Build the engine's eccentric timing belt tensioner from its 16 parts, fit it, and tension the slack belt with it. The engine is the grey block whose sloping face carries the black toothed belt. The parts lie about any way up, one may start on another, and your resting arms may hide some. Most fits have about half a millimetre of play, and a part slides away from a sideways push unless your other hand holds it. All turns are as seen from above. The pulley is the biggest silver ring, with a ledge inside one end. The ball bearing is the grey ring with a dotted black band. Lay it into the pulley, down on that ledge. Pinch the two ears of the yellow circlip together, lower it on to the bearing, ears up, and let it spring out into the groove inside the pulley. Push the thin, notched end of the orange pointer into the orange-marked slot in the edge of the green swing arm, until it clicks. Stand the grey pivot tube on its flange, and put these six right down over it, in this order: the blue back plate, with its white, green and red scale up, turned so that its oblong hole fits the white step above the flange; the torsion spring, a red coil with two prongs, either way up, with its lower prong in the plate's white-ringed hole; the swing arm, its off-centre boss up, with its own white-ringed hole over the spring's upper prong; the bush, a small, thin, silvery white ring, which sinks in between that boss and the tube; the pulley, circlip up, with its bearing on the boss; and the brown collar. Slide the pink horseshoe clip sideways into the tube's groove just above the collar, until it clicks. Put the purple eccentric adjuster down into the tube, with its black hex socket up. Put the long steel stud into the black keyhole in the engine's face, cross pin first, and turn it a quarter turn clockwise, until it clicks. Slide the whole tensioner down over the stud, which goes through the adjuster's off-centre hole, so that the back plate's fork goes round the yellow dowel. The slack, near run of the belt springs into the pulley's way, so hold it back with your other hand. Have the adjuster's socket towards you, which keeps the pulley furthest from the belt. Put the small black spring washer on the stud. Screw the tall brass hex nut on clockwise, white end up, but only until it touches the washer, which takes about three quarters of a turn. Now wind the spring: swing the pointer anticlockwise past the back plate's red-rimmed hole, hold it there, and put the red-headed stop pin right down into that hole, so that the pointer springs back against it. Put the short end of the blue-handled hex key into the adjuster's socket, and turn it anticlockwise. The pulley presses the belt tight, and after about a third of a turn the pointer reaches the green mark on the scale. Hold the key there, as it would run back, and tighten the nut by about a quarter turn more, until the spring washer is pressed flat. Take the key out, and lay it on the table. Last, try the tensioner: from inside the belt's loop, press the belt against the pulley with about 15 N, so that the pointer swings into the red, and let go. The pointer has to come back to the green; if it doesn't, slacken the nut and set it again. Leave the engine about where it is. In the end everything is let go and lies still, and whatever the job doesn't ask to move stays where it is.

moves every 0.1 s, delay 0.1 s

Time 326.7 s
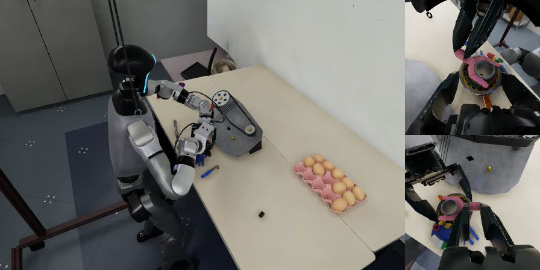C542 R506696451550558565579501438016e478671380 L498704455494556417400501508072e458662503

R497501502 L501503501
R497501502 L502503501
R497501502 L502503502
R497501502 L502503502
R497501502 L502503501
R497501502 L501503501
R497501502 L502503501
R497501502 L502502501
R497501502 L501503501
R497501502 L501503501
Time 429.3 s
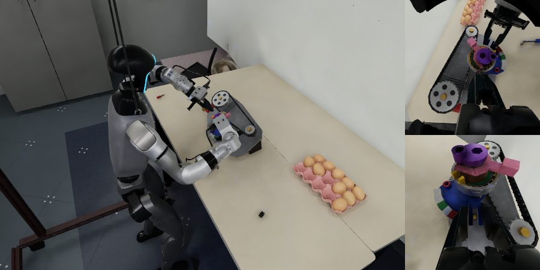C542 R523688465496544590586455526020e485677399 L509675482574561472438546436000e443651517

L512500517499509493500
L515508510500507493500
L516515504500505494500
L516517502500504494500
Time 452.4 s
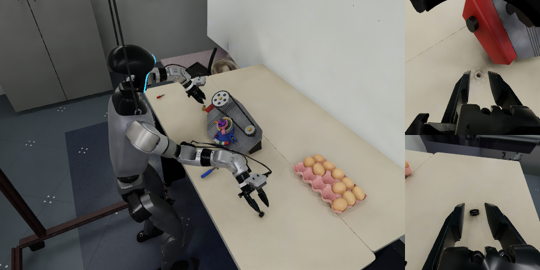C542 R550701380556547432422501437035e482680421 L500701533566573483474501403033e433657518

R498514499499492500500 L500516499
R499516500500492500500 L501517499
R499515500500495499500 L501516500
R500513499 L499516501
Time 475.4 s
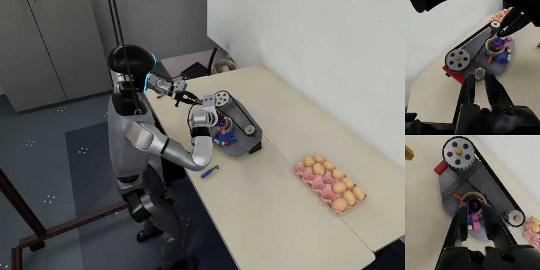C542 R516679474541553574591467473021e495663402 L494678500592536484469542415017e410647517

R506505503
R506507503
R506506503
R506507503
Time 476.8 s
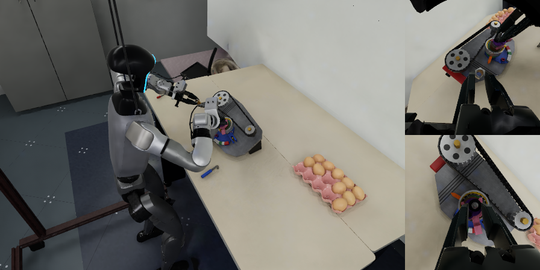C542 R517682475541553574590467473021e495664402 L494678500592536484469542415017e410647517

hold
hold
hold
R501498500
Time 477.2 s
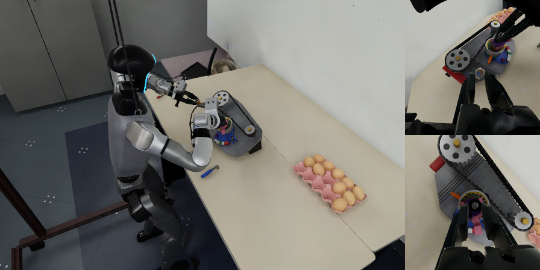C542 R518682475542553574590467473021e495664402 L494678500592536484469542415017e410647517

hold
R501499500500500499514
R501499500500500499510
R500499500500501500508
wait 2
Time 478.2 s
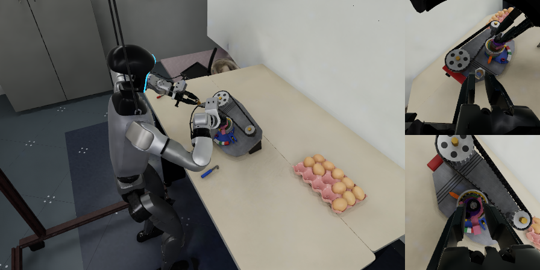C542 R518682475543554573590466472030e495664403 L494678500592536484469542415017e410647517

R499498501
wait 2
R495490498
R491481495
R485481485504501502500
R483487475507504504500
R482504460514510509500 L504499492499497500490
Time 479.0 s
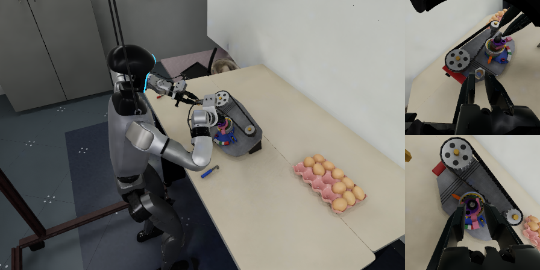C542 R515677472544552573590468469030e493664400 L494678500592536484469542415017e411648517

R483516451520514512500 L509498484498495500490
R483520446521517515500 L514499468497492502490
R486513448519518514500 L516504459496489505490
R488512451511517518500 L516508452496488507490
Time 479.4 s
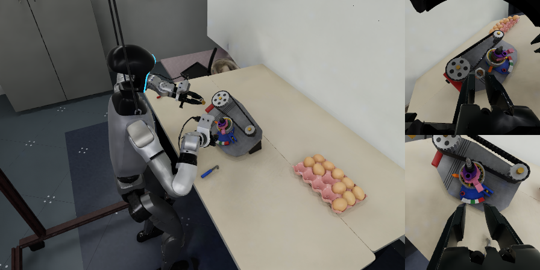C542 R508688450549548573584498445030e476672380 L501671491596528492480539410017e423657516

R489514453504516521500 L514513454498488509490
R487516458500513524500 L511512463500489509490
R486519460498512526500e480475479 L510509473501490507490
R490516468498510521500e487477485 L510508485502493505490
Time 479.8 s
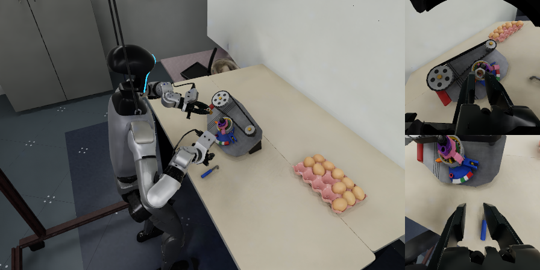C542 R505693435549558565571516432030e463669370 L506672477594533501489534407017e445668510

R491513476498508517500 L512506491501497503490
R494507488500504510500 L508504497
R495505494500502506500 L505501497
R495505497500500504500 L502498498
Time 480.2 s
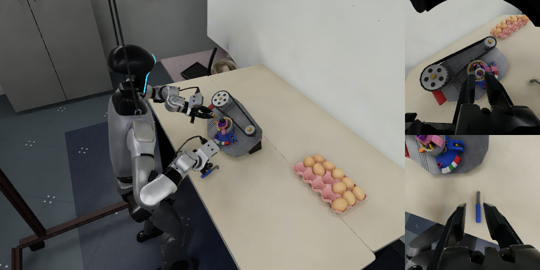C542 R504695428545566560562525425030e460664366 L509675474593538506492534406017e451669505

R494505498499500504500 L501498497
R495505498499500503500 L501497497
R495505498499500503500 L501497497
R495505498 L501497497
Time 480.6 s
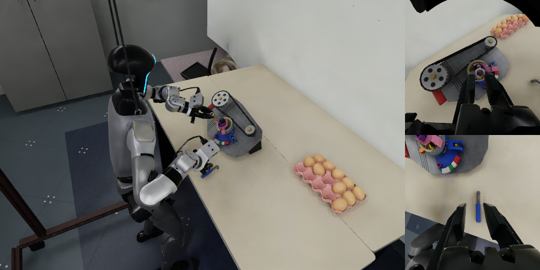C542 R504695427544567560561526425030e460664366 L509675474592538506492534406017e451669505

R495505498 L501497497
R495505498 L501497497
R495505498 L501498497
R495505498 L500499498
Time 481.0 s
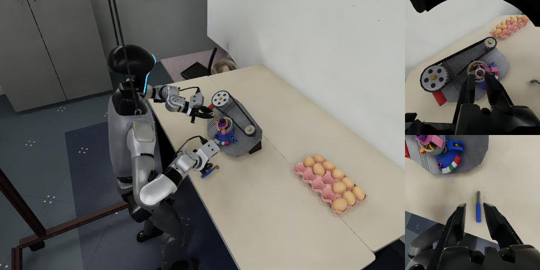C542 R503696427544567560561527425030e460664366 L510675474593537505492534406017e451669505

R497504499
R497503499
R497503499
R497503499
R497503499
R497503499
R497503499
R497502499
R498502500
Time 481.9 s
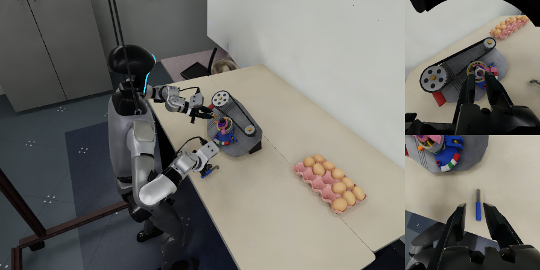C542 R503696427543568560561527425030e460663366 L510674473593537505492534406017e451669505

hold
hold
hold
hold
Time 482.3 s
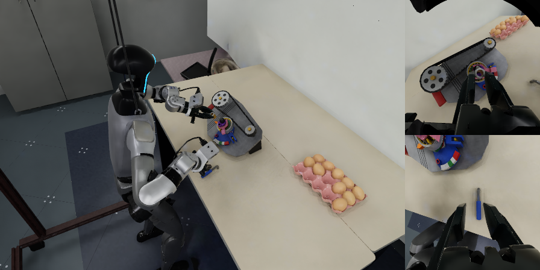C542 R502697427543568559561527425030e460663366 L510674473593537505492534406017e452668505

L506499499
L512498498
L514499500501499501490
L513501501
L509504502
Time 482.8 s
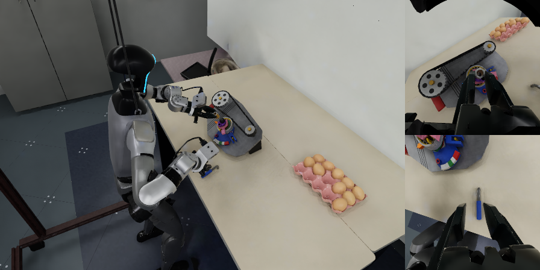C542 R502697427542568560561527425030e460663366 L513673472593536505492535407017e454668504

L506506503
L504506503
L503506503
L502506504
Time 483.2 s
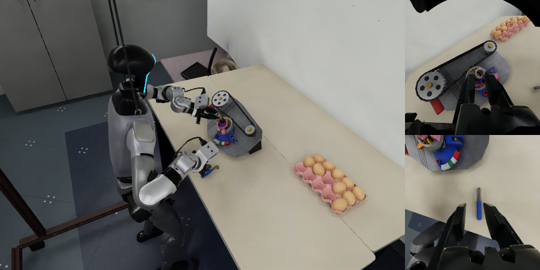C542 R502697427542568560561527425030e460663366 L515674472593536505491535407017e454668503

L502506504
L502506504
L503505504
L503506504
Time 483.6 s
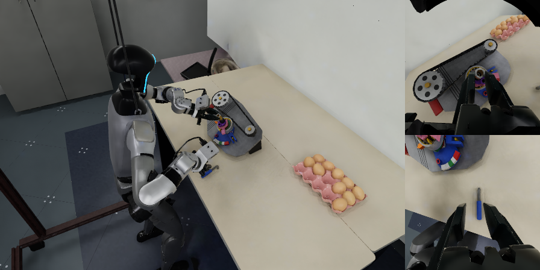C542 R502697427542568560561527425030e460663366 L516676473593536505491535407017e454668504

L503506504
L502509505
L502510505
L502510504
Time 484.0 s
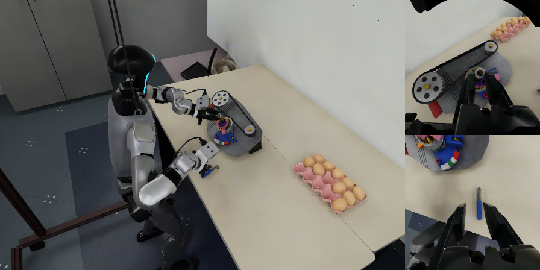C542 R502697427542568560561527425030e460663366 L517676473594534505492535407017e453668504

L501510504500499503490
L501510505500499504490
L500510505500499504490
L500510504500499504490
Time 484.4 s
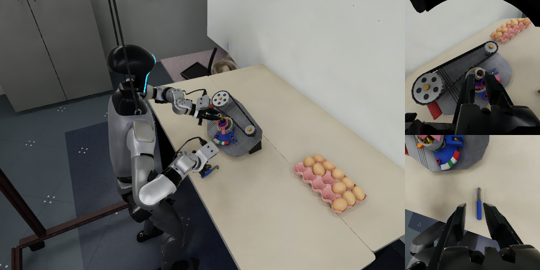C542 R502697427542568560561527425030e460663366 L517676473594533505492535407017e453668504

L500510504500499504490
L500510505500499504490
L500510505500499504490
L500510505500499504490
L500510505500499504490
L500510504500499504490
L500510504500499504490
L500510505500499504490
L500510505501499504490
L500510504500499504490
L498504502500499502490
L497498500500500499490
L497499500
L498499500
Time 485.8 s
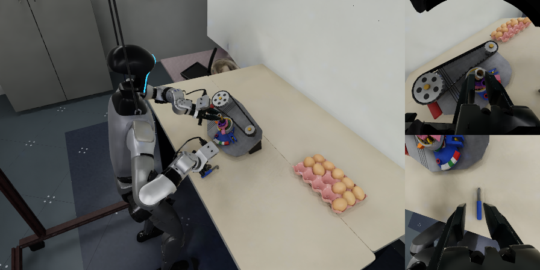C542 R502697427542568560561527425030e460663366 L517676473594533505492536407017e453669504

hold
hold
hold
hold
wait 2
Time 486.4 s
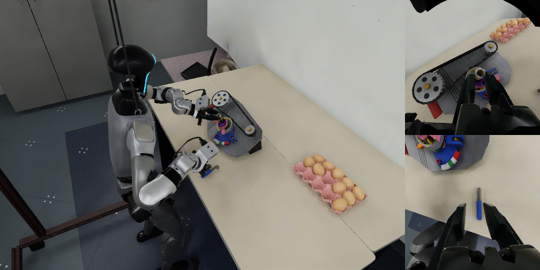C542 R502697427542568560561527425030e460663366 L516676473594533505492535407017e453669504

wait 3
L499501501
L499501501
L498501500
L498501500
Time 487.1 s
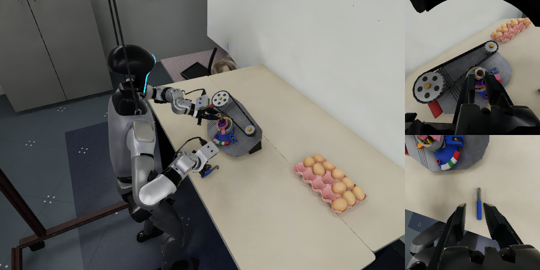C542 R502697427542568560561527425030e460663366 L516676473594533505492535407017e452669504

hold
hold
hold
hold
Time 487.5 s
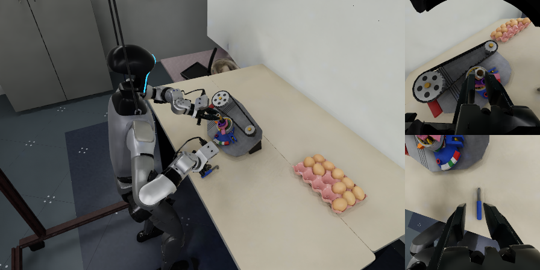C542 R502697427542568560561527425030e460663366 L516676473594533504492535407017e452669504

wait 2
L501501500
L501502500
L501503501
L502503501
L502503501
L502504501
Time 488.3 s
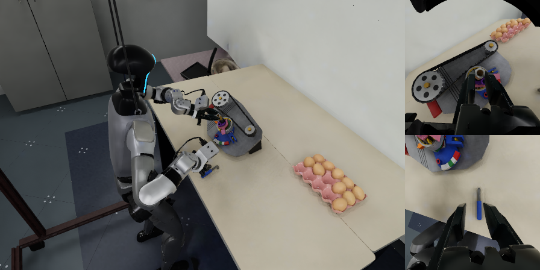C542 R502697427542568560561527425030e460663366 L516676473594533504492535406017e452669504

L502504501
L502505501
L502505502
L501505501
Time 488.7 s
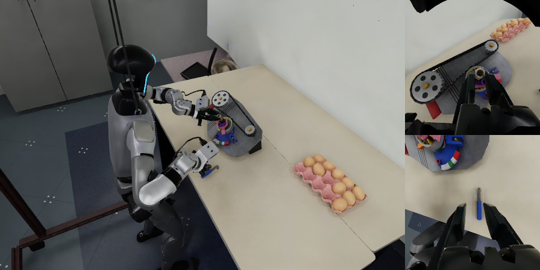C542 R502697427542568560561527425030e460663366 L517677474594533504492535406017e452669504

L501504501
L502505501
L501504501
L501504501
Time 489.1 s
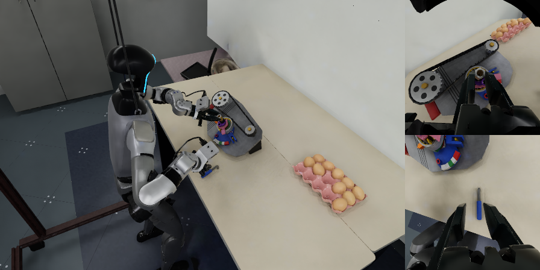C542 R502697427542568560561527425030e460663366 L517678474595532504492534406017e451670504

L500504502
L500504502
L500504502
L500504502
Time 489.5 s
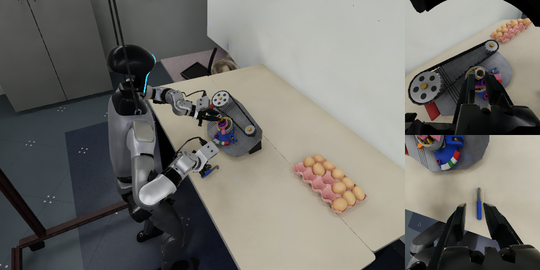C542 R502697427542568560561527425030e460663366 L517678474595532504492534406017e451670504

L500504502
L500504502
L500504501
L500504501
L500504501
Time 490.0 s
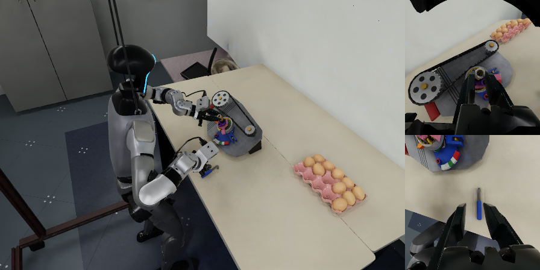C542 R502697427542568560561527425030e460663366 L517677474595532504492534406017e451670504

L500504501
L499504501
L499504501
L499504501
L500504501503505503490
L500504501505510505490
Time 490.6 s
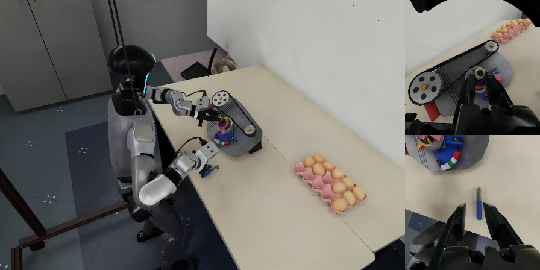C542 R502697427542568560561527425030e460663366 L517677474595532503492535407017e451669505

L500504500509517507490
L500504500512521508490
L500505500513524509490
L500505501513525509490
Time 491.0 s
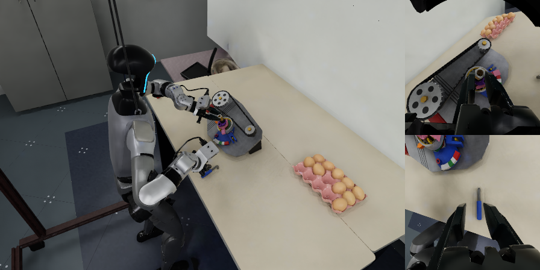C542 R502697427542568560561527425030e460663366 L517678473591539486469543415017e450662510

L499505501513525509490
L499505501514525508490
L500505501514524508490
L500505502513524509490
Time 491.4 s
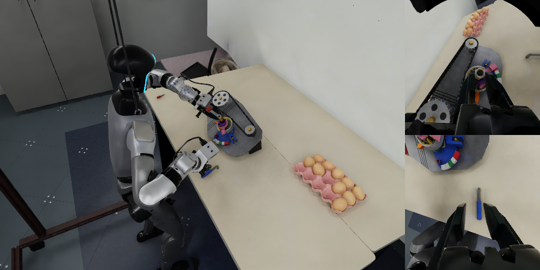C542 R502697427542568560561527425030e460663366 L517678473577552464438551441017e448652514

L500505502513525509490
L500505503513525509490
L500505503514525508490
L500505503514524508490
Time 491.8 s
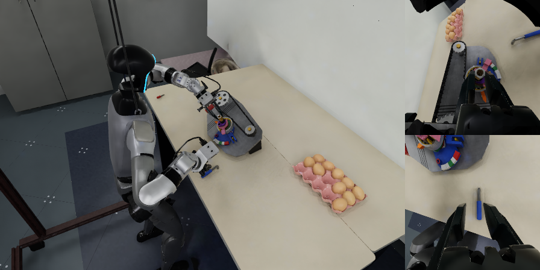C542 R502697427542568560561527425030e460663366 L517678472560564452420551468017e450647514

L500504503513524508490
L500504503513524508490
L500504504513524508490
L500504504513524508490
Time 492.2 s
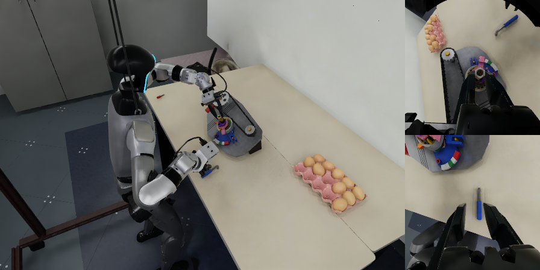C542 R502697427542568560561527425030e460663366 L517679472538576448411546503017e455644510

L500504504512523508490
L500504504512521507490
L501503504510518506490
L501503504509516505490
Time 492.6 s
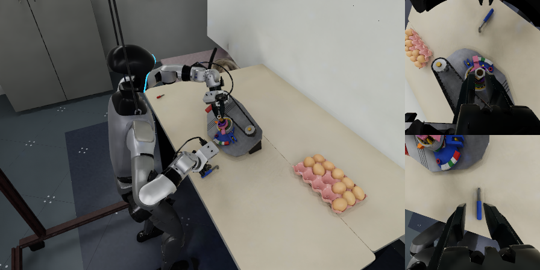C542 R502697427542568560561527425030e460663366 L516679472513587453414534538017e463643502

L501503504507513505490
L501503504506511504490
L501503504504505502490
L501502504
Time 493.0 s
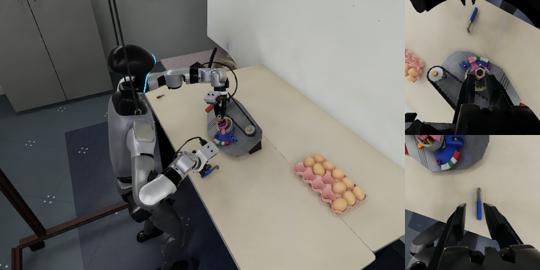C542 R502697427542568560561527425030e460663366 L516679472502591458420527553017e468643494

L500503503
L501503503
L501503503
L501503503
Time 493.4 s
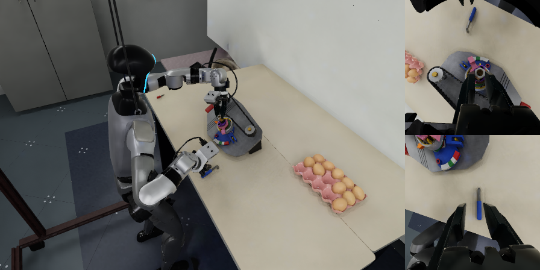C542 R502697427542568560561527425030e460663366 L516679472502591458420527554017e469643493

L501503503
L501503503
L501503503
L501502503
L501503503
L501503503
L501502503
L501503503
L501503503
L500501502500498501514
L500500502500498501514
L500499501500499501511
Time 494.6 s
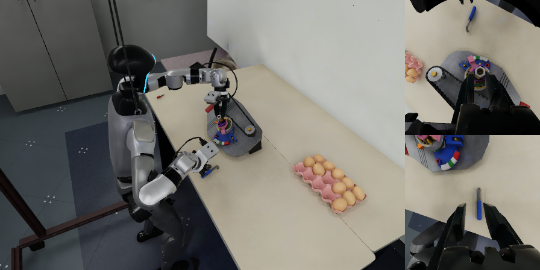C542 R502697427542568560561527425030e460663366 L516680473501591459419525553024e469643493

L501495498
L502495497
L502494496
L502494497
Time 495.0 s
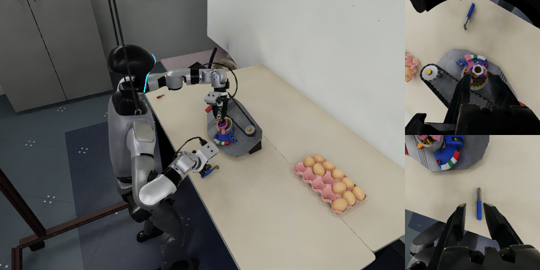C542 R502697427542568560561527425030e460663366 L516681474501592460418523552030e469643493

L502494496
L502494496
L502494496
L502494496
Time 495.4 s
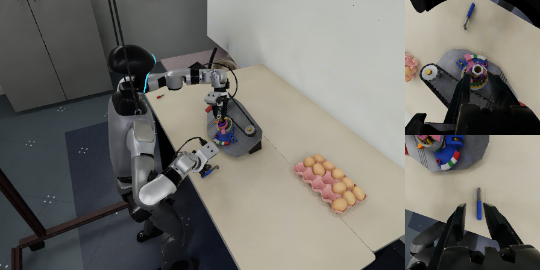C542 R502697427542568560561527425030e460663366 L516681474500592460418523552030e469643493

L502494496
L502494496
L502494496
L502494496
L502494496
L501495496
